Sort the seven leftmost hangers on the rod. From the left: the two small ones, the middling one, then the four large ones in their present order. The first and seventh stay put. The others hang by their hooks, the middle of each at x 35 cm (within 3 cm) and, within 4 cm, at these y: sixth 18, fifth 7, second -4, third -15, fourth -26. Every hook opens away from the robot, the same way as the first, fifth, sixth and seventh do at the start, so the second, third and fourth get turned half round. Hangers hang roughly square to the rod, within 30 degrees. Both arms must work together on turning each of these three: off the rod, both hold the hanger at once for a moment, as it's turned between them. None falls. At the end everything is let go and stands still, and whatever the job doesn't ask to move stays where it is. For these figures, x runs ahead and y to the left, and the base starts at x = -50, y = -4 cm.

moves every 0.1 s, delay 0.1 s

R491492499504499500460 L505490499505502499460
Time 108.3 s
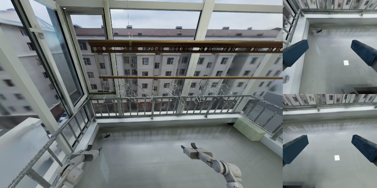C528 R604698372499567574600501500094e606644242 L401699368502567574600497500094e393644239 E500528

R483481502508499501460 L510482498510505498460
R472474500512498501460 L515472497515507496460
R465467500515498501460 L519465496518508496460
R461465498516498502471 L521462494520509496472
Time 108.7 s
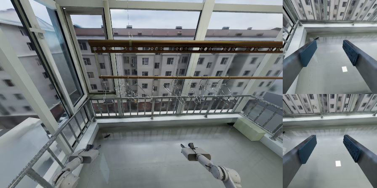C528 R595690371497556583600502502051e603644236 L406689368511553584599493492050e391644231 E500528

R459462498517497502484 L523459495522510495485
R459461499517497502495 L523459495521510494495
R459462498517497502500 L522460494521509495500
R458461498518497502500 L523459494522510495500
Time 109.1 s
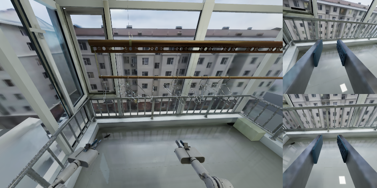C528 R576673370492533594600504507031e596644227 L415668367526520594596490475030e388643223 E500528

R458461498518497501500 L523459494521510494500
R459461499518497501500 L523458494522510495500
R459460499518497502500 L524457494522510495500
R458461498518497502500 L523459495520509495500
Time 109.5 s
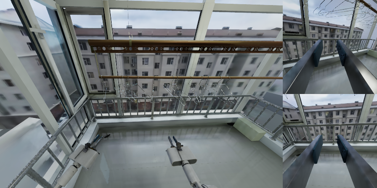C528 R558657368487507599599503513030e591643224 L424650364539487591591493460029e385642224 E500528

R458460498518498502500 L521462495519508495500e503503524
R458460498518498502500 L516472496515507496500
R457460498518497501500 L513480497512506498500
R461462499516497501500 L508491498506503499500
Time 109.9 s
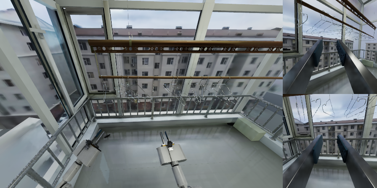C528 R539641366483480597598502517030e585642228 L431635362546462580586499449029e385643233 E500528

R465467499514498501500 L503500499
R474474500512499501500 L501502499
R481480501509499501500e494499520 L502503499
R491489502505499500500e501500513 L502503498
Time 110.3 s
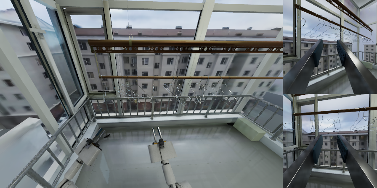C528 R525629364481462590598500521030e578641236 L432633363547458578585500448029e385643236 E500528

R499496502 L502503498
R501499502 L501502499
R502499502
R502499502
R501499503
R501500502
hold
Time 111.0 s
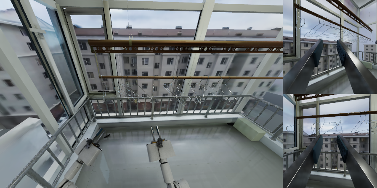C528 R523626364480459589598500522030e578641239 L432633362547459578585500448029e385643235 E500528

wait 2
B500495505
B501490509
B501485511
B501482513
B502481514
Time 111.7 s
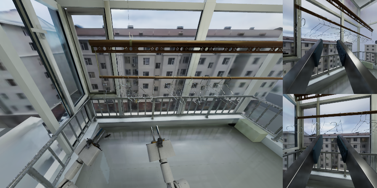C528 R523626364480459589598500522030e579641239 L433633362547459578586500448029e386643235 E500528

B502481514
B503481514
B503482514
B503482514
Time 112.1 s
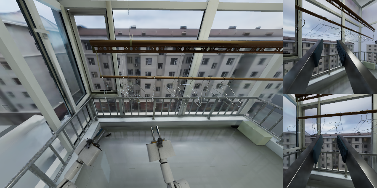C528 R523627366480459589598500522030e578642241 L432633363547459578586500448029e386644236 E500528

B502482514
B502482515
B502481515
B502481515
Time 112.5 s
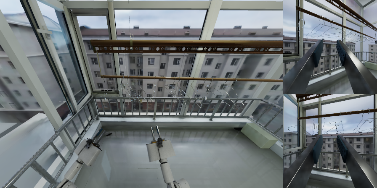C528 R523626364480459589598500522030e578641238 L432632362547459578585500448029e385643235 E500528

B502481514
B502481514
B503481514
B503482514
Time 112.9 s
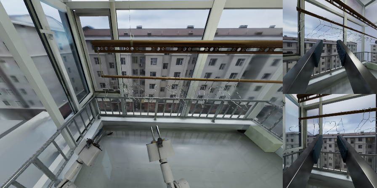C529 R524629365479459589597500522030e580644240 L433635362547459578586500449029e387646235 E500528

B503482515
B502482515
B502481515
B502481514
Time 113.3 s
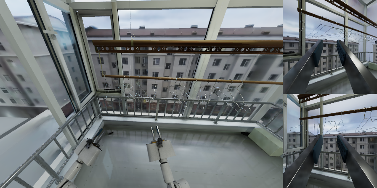C528 R520625369480459589598500522030e576640244 L430632367547459578586500448029e383642240 E500528

B502481514
B503481514
B503481514
B503481515
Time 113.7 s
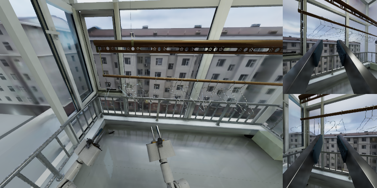C528 R522623363480459589598500522030e577638238 L431630361547459578586500448029e384640234 E500528

B502481515
B502482514
B502482514
B502482514
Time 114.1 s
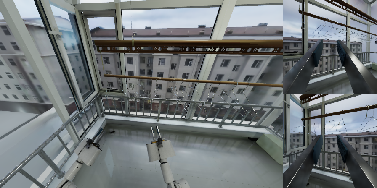C528 R521626365480459589598500522030e576641239 L431633363547459578585500448029e383643236 E500528

B502481514
B502481515
B502481515
B502481514
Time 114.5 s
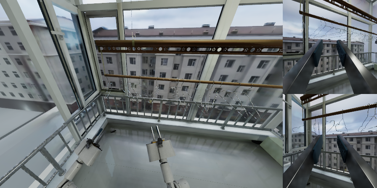C527 R524627364480459589598500521030e578642239 L433634363548459578585500448029e385644236 E500528

B503482514
B503481514
B503481515
B502481515
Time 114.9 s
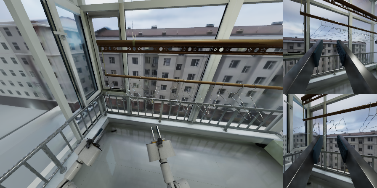C528 R525629361481459589598500521030e579644236 L434636360548459578585500448029e386646233 E500528

B502481514
B502482514
B502482514
B502482515
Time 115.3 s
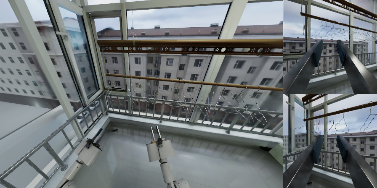C528 R522626365480459589598500522030e578641240 L432633363547459578586500448029e385643236 E500528

B502481515
B502481514
B502481514
B502481514
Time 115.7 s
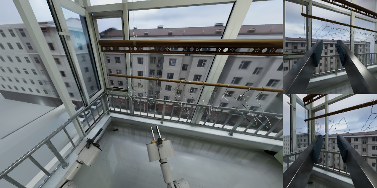C528 R523628363480459589598500522030e578643237 L432635361547459578585500448029e385645234 E500528

B502481514
B502481515
B503481515
B503481515
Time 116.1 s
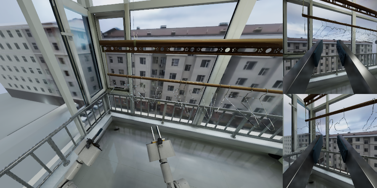C528 R520626363480459589598500522030e575641238 L429633361547459578585500448029e382643234 E500528

B503481514
B502482514
B502482514
B502482514
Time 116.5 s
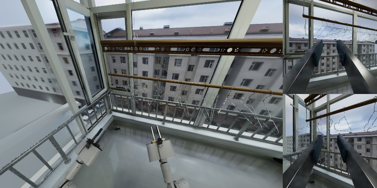C528 R524627363480459589598500522030e580642238 L433633361547459578586500448029e387644234 E500528

B502481515
B502481514
B502481514
B502481515
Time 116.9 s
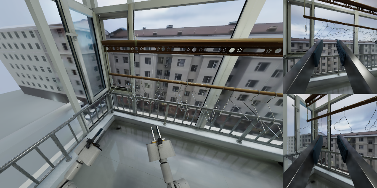C528 R523629364481459589598500521030e577644238 L432635363548459577585500447029e384646236 E500528

B502481515
B502481515
B502481514
B502481514
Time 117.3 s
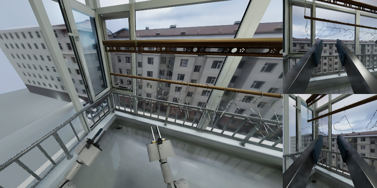C528 R523628364480459589598500522030e579643239 L432635362547459578586500448029e386645235 E500528

B502481514
B502482515
B502482515
B502482514
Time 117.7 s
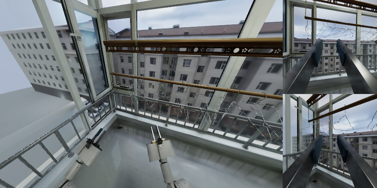C527 R525622362479459589597500523030e581637238 L434628359546459578586500449029e389639232 E500528

B502486510
B501491506
hold
hold
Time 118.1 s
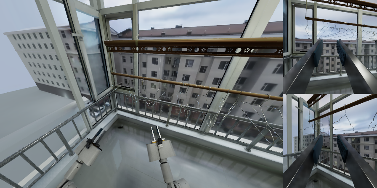C528 R523626366481459589598500521030e577641240 L432633365548459577585500447029e384643238 E500528

hold
hold
hold
R498490505499499500485
R497481510499499500485
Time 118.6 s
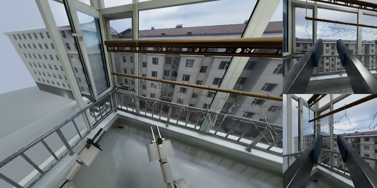C528 R523626366481459589598500521026e577641240 L432633365548459577585500447029e384643238 E500528

R496471516500498501493
R494465521499497501500
R493467526
R492473528500499500500
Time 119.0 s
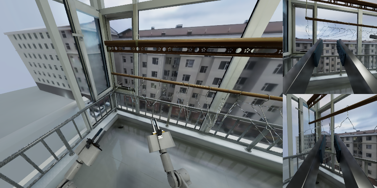C528 R521614374478460589597501524017e577641245 L432633365548459577585500447029e384643238 E500528

R493480524
R495487520
R498494510e501498512
R500498503e504500505
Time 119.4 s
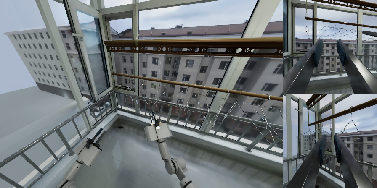C528 R519606383478460589597500524017e574639253 L432633365548459577585500447029e384643238 E500528

hold
hold
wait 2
R498496509504499501505
R497493518508499501505
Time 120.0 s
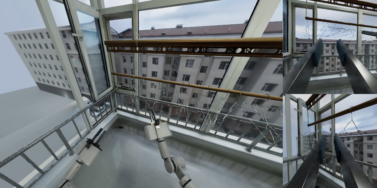C528 R518606384478459589597501525018e575639256 L432633365548459577585500447029e384643238 E500528

R496491522508499501500
R495488523507499501500
R495487522504500501500
R494486522
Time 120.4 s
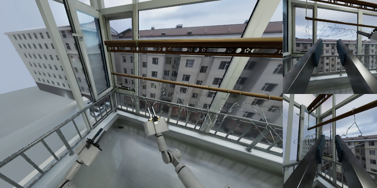C528 R517603393477450584597499526021e574634269 L432633365548459577585500447029e384643238 E500528

R494486519
R495488517
R497493510
R499497502e503498505
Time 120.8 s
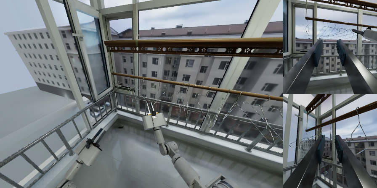C528 R515597401477449583597499526021e572630277 L432633365548459577585500447029e384643238 E500528

Re504500503
hold
hold
hold
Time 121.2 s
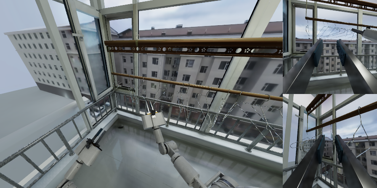C528 R514597401477449583596500526021e572629278 L432633365548459577585500447029e384643238 E500528

R501500500500500500479
R500500500500500500479
R500501500500500500489
hold
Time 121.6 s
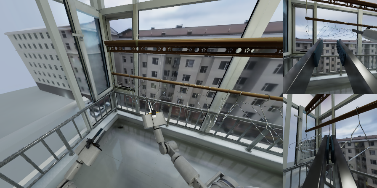C528 R515597402478449583597501526003e572629278 L432633365548459577585500447029e384643238 E500528

hold
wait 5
R499495502 L502500495500505500500
R499490505 L503500490500510501500
R498489508 L504499485500515502500
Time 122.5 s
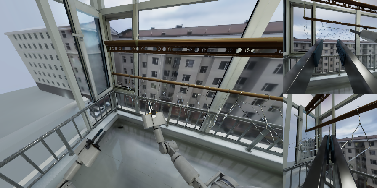C528 R515597402478450583597500526003e572629279 L433633363552459575582500443029e380642239 E500528

R498487509 L505499481499519502500
R498486509 L505499478499521502500
R498487510499500499499 L505498477500521502500
R497488512496500499499 L505498477500522502500
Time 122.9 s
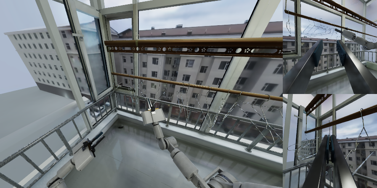C528 R514592406477450583596499526003e571627281 L435632354572461557563500422029e364636247 E500528

R496488514493500499499 L505499477500522501500
R497495509490500498499 L505498477500522502500
R499502503488500497499 L505498477500523502500
R503515492488500497499e496511478 L504498477500522501500
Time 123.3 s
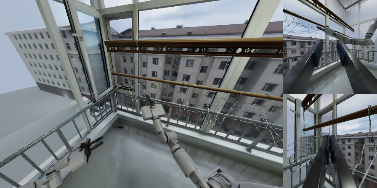C528 R512587410476461589597499526003e569627280 L438632344588463530533501406029e355629261 E500528

R504532485487500497499 L505497477500522501500
R509528468493500499499 L505496479500521501500
R513525453 L504498481500519501500
R514524448502500501499 L503498485500514501500
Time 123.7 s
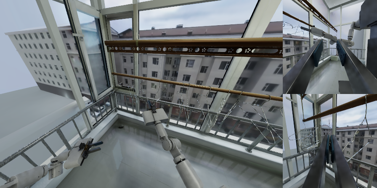C528 R515597400475473593597500525003e568633266 L440632334594465501501501400029e356623277 E500528

R514526447503500501499 L503498489500510501500
R515531449505500501499 L502499494500505500500
R513535453507500502499
R514536453508497502499
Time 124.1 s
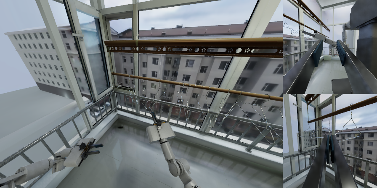C528 R521606380476468592597500525003e577641249 L440631330593465489489501401029e359621283 E500528

R514535452508494503499
R516524454506487502499
R517512456504480502499
R517504463503477501499
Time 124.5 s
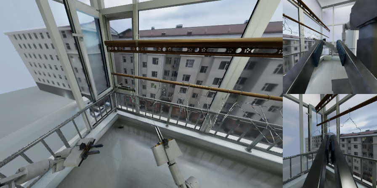C528 R527621357464457583591502540003e602642242 L441631330593465489489501401029e359621283 E500528

R517500468502477500499
R516497468502477501499
R516497467501476501499
R516497468501477501499
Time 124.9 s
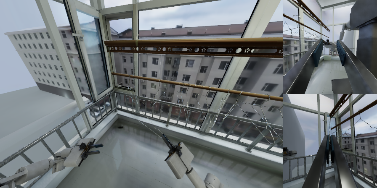C528 R534620343440453565572504570003e631634249 L441631330593465489489501401029e359621283 E500528

R515497468502477501499
R516496468502477501499
R515497468502477501499
R514497470502478501499
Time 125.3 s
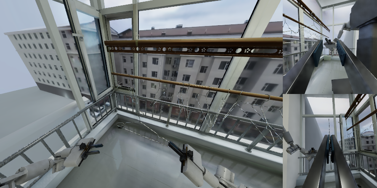C528 R540618328422450538542504591003e647623259 L441631330593465489489501401029e359621283 E500528

R514496471502479501499
R511497478502484501499
R508498485501489501499
R504499492500494500499
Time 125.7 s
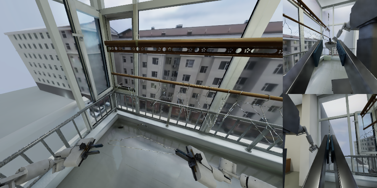C528 R545617317416448515515503599003e650618265 L441631330593465489489501401029e359621283 E500528

R501500498
hold
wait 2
L509498499501501500500
L519495499
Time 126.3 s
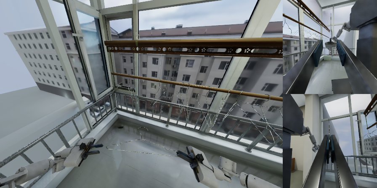C528 R546617316415448512512503599003e650617266 L441631330593465489489501401029e359621283 E500528

L523494498501501500500
L524494497
L524493497
L523493496
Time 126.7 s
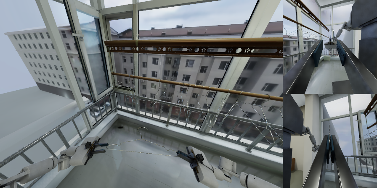C528 R546617316415448512512503599003e650617266 L449628330593466488488502401029e360622283 E500528

L521493497
L519494497
L510497498
L503499499
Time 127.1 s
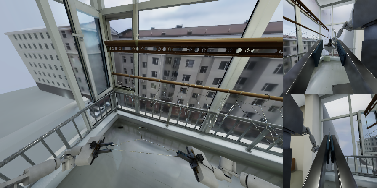C528 R546617316415448512512503599003e650617266 L459625328593466487487502401029e361624282 E500528

hold
hold
hold
L500501500500501500471
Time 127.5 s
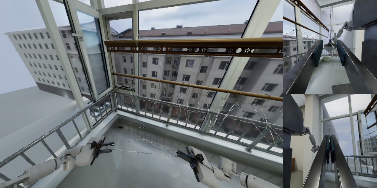C528 R546617316415448512512503599003e650617266 L459625328593466487487502401029e361624281 E500528

L500500500500501500471
L500499500500500500482
L500500501500500500495
hold
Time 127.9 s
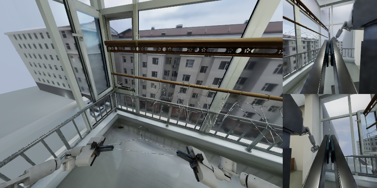C528 R546617316415449512513503599003e650617266 L460626327593466487486502401003e361624281 E500528

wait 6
R500500505500497500499 L499500495500497500498
R500500509500494500499 L499501491500494500498
R500499515501491500498 L498502485500490500498
R500500521501488500498 L498501481500487500498
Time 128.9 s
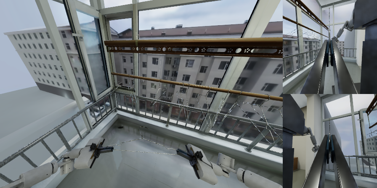C528 R547617319414449507506503600003e648617271 L460625325594466492492502400003e358625275 E500528

R499500517501489500498 L499503484499489500498
R498498513501492500498 L500502487499492500498
R499499507501497501498 L500502493499496500498
R499499502
